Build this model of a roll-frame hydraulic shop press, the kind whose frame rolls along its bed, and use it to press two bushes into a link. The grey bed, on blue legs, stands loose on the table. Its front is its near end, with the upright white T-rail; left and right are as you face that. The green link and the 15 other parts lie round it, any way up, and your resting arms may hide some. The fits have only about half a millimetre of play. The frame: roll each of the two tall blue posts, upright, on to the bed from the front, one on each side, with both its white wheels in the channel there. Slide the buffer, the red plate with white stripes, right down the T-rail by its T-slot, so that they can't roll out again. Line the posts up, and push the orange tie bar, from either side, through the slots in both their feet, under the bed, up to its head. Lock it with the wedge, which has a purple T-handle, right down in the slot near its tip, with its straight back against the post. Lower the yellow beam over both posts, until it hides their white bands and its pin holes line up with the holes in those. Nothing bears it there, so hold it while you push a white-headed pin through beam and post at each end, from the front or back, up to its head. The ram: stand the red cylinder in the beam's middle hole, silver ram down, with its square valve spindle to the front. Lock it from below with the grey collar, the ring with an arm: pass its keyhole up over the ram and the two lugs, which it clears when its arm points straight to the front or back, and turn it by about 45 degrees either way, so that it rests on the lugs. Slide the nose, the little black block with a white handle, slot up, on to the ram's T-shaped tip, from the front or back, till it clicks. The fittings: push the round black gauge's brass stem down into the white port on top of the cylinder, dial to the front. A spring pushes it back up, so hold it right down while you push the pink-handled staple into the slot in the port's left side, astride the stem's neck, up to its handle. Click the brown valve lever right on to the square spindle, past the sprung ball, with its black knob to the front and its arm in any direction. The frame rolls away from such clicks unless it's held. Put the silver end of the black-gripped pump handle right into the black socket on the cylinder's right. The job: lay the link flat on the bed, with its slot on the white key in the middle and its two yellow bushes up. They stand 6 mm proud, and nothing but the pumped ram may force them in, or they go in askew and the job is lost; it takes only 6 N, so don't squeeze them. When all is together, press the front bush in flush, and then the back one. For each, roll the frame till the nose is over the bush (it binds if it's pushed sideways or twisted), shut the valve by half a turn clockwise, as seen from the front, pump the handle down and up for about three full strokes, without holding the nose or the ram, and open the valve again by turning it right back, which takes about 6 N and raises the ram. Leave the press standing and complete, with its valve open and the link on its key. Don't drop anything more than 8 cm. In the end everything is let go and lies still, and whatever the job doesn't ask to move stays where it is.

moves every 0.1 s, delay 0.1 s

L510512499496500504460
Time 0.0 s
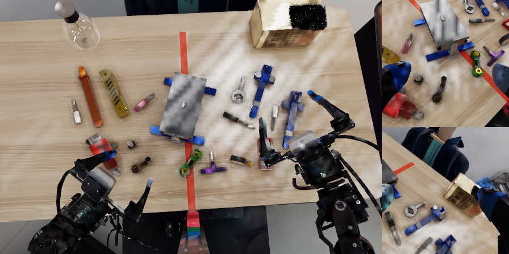C577 R547624293467515593580452536094e570610191 L472644266555546570580498439094e437605179

L519524499491500508460
L524523499490500507460
L525520502492499506470
L526522502491499507482
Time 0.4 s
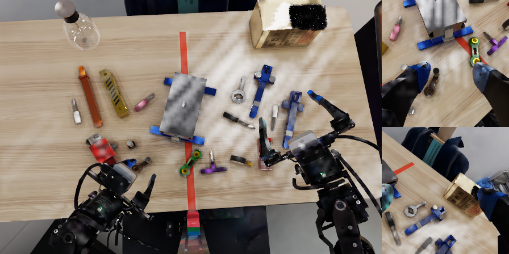C577 R547624293467515593580452536094e570610191 L478653265549560563580499439044e439609182

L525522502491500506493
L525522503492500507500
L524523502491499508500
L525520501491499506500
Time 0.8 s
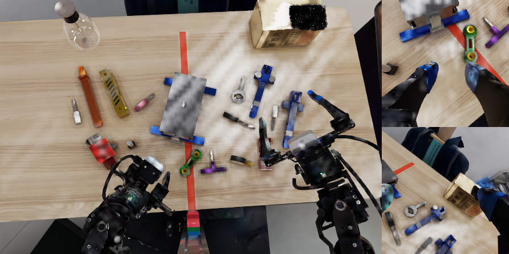C577 R547624293467515593580452536094e570610191 L487663265541574554580500440032e446617187

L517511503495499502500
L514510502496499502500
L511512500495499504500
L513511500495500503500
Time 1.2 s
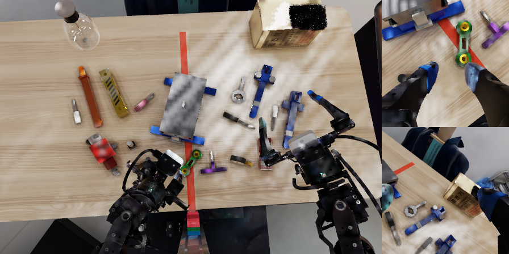C577 R547624293467515593580452536094e570610191 L493668266535580548580500440032e452621192

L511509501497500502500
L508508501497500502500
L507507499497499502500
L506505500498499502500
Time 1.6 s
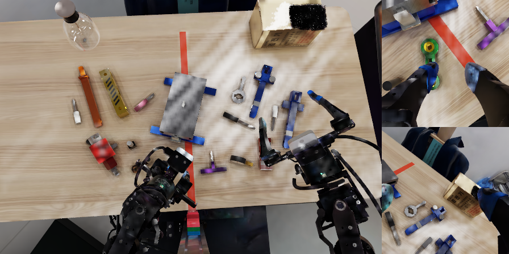C577 R547624293467515593580452536094e570610191 L496672266532584544580500440032e456623195

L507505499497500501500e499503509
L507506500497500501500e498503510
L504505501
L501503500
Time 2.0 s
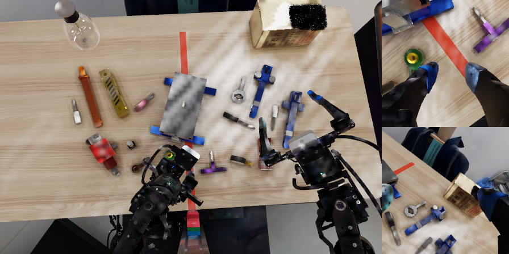C577 R547624293467515593580452536094e570610191 L499674266531586541580500440032e457624198

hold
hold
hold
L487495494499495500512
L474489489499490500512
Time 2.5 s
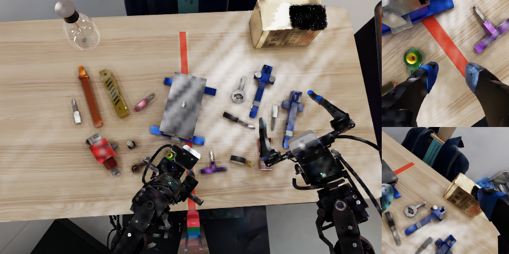C577 R547624293467515593580452536094e570610191 L498674266531586541580500441034e456624197

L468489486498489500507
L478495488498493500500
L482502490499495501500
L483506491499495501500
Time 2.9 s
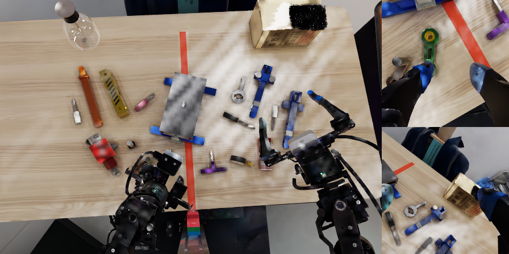C577 R547624293467515593580452536094e570610191 L490670263526586544587499450043e453621191

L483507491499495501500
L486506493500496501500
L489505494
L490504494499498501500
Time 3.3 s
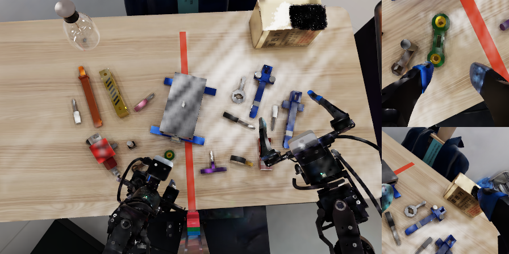C577 R547624293467515593580452536094e570610191 L485672260523586546589500455043e451619188

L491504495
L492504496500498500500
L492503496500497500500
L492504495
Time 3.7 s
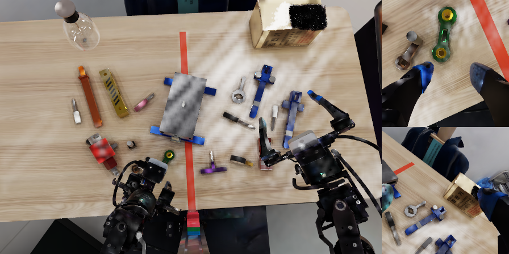C577 R547624293467515593580452536094e570610191 L482673259521586546591501458043e450618187

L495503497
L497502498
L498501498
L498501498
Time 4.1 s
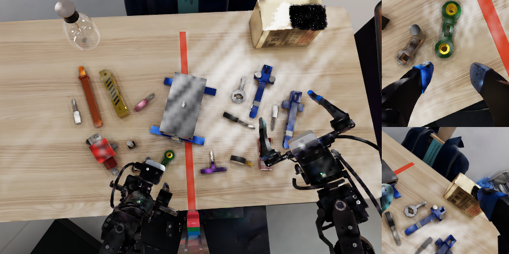C577 R547624293467515593580452536094e570610191 L480674258520586546591500459043e450618186

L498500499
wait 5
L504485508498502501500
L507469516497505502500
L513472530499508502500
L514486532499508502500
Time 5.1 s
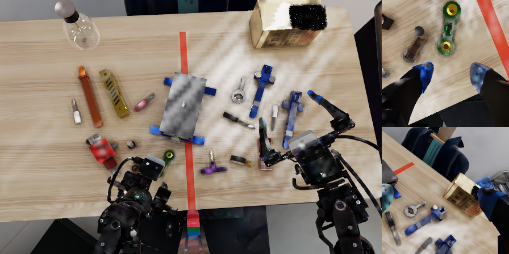C577 R547624293467515593580452536094e570610191 L480669260519590540589501455043e450619190

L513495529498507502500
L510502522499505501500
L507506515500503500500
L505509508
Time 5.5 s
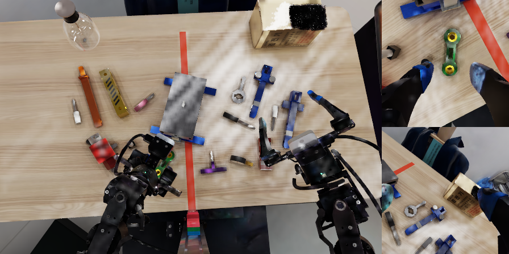C577 R547624293467515593580452536094e570610191 L483668269520591535585502448043e452624201

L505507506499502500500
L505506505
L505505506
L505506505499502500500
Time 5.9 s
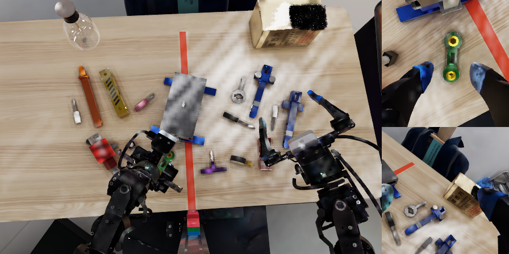C577 R547624293467515593580452536094e570610191 L484672270520592533585501447043e453625204

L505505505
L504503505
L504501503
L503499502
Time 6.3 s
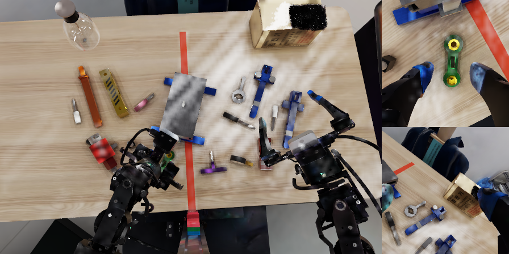C577 R547624293467515593580452536094e570610191 L484674272520593532584501446043e453625205

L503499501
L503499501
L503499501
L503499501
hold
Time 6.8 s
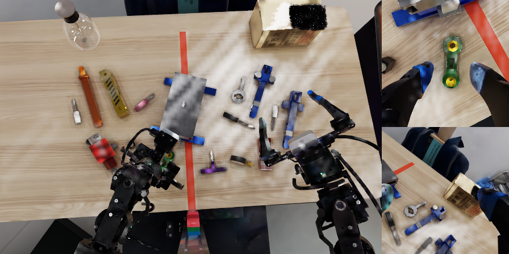C577 R547624293467515593580452536094e570610191 L485674272520592532584501445043e454625206

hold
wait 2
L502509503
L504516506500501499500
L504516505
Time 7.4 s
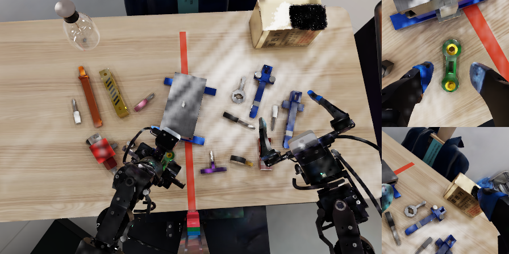C577 R547624293467515593580452536094e570610191 L486675273521592532583500445043e454626206

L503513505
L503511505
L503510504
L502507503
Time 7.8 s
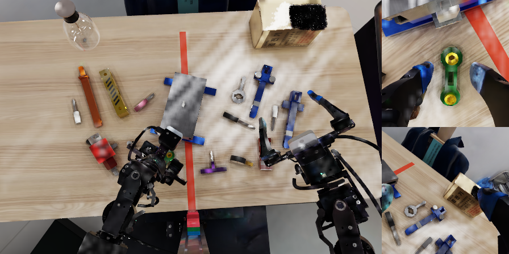C577 R547624293467515593580452536094e570610191 L487681275522592532583499444043e455626209

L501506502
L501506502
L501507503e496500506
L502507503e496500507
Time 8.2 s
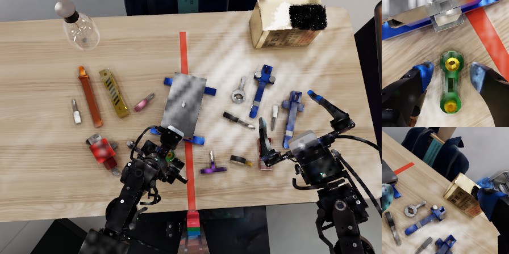C577 R547624293467515593580452536094e570610191 L488683275522592532583499444043e456626210

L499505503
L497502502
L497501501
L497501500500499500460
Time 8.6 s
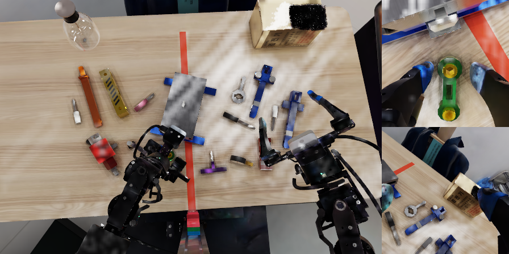C577 R547624293467515593580452536094e570610191 L489685276523592532583499444043e455626212

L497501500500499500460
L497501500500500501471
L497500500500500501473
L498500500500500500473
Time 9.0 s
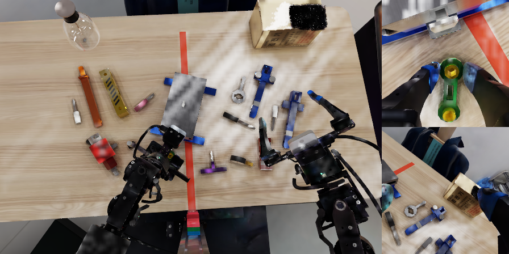C577 R547624293467515593580452536094e570610191 L489685276523592532583499444027e455626212

L498500500500500500473
hold
hold
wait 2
R500506502499496494460 L501485498500499499490
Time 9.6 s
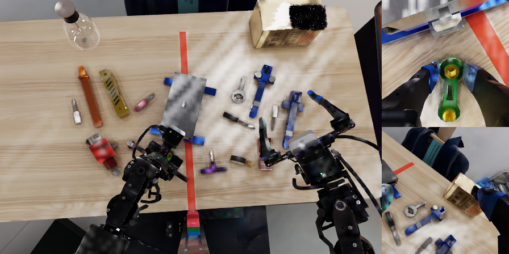C577 R547624293467515593580452536094e571610191 L489685276523592532583499444027e455626211

R501511504499492488460 L501470497
R502509505499493490460 L502473499501500498490
R501509504499494491473 L502473499500499495490
R500510504499493490485 L502469496499498494490
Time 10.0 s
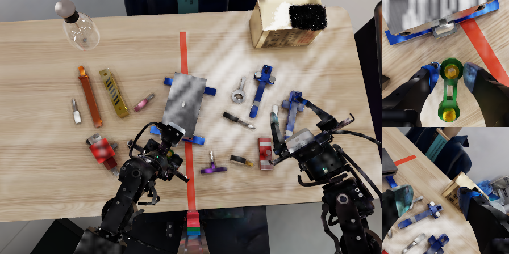C577 R548627294462520590571443542045e574609194 L489676276524592532583498444027e454626210

R500511504499493489495 L503464498500498494490
R500510505499493489500 L505465506499498495490
R500511505498492489500 L505466515499497495490
R501510505499492489500 L507466522501497495490
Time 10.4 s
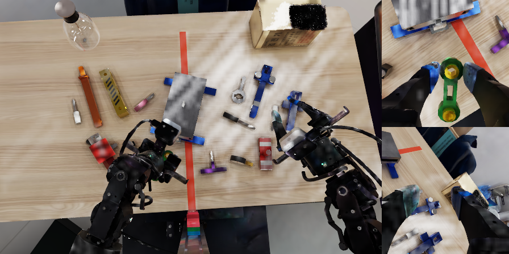C577 R548631296458527586557434549035e577608198 L489664275529591529584490447027e453626211

R501510505499492489500 L510470529501496496490e500498535
R501511505499492489500 L511475534500496498490e499495543
R501510505499493489500 L507479536501497500490
R501510505499493489500 L507484538501496501490
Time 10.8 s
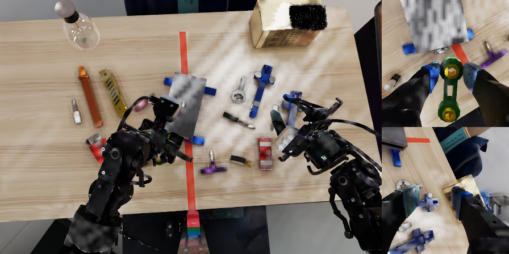C577 R548635297454535581541427555035e581606203 L491654285531590530587487452027e454625223

R501510505499492489500 L512489539500495501490
R501510505498493489500 L514491538500495501490e507485540
R502510505498493489500 L515497537501494502490e505483537
R501510505499492489500 L511503538502493505490
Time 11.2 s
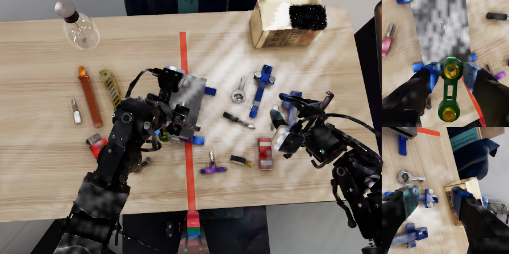C577 R548640299451544575522423560035e584605208 L495652300526591531591488460027e459621238

R502510505499493489500 L511507536502492505490
R502510505499493488500 L518513529502492504490
R502510505499492488500 L518520524502491505490e521485520
R501509505499493490500 L517521517501493504490e517486517
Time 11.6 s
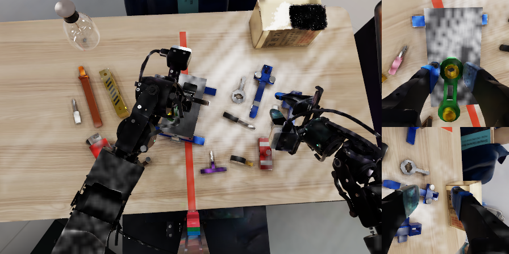C577 R549644300452552571505421561035e585604213 L497657312516592536596495471027e463616246

R502511506499492488500 L509513511501496503490
R502513507498490485500 L506508506
R503514508498489484500 L506509502
R502513509499489484500 L505510499
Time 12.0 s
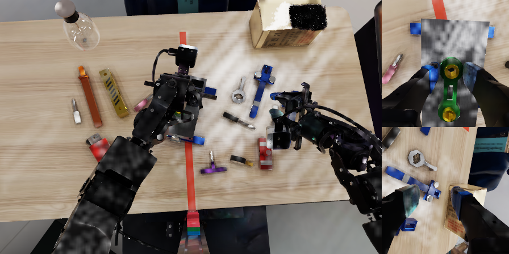C577 R549650302454562563482423562035e585603218 L499663316510592538597499477027e467613250

R503514508499490484500 L505505499
R502513508498490484500e501495521 L505501499e496496504
R500513508498489484500e499496521 L505499499e494496505
R501513509499489484500 L499498502
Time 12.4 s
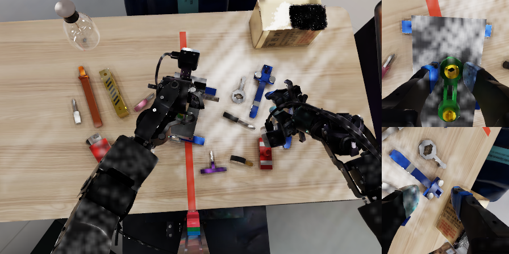C577 R550656304461573556456432558035e585603226 L501666315512592536597497476027e467613250

R503513509499490484500 L498498503
R500515508498489485500 L501499501
R500514508498489485500
R500513508498490485500
